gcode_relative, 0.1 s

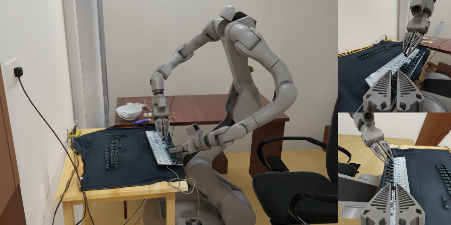R 346 19 86, -6 57 -82, 99 11 0, 13. L 309 145 66, 63 -62 -47, -71 -71 -1, 18. Camera 508 1782 874, -10 -93 -34, -99 11 0

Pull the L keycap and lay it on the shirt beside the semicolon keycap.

T1 G91 G1 X-0.5 Y0.0 Z-0.7 A0.0 B0.0 C0.0 S3.2
T2 G91 G1 X-0.3 Y0.2 Z-0.8 A0.0 B0.0 C0.0 S20.0
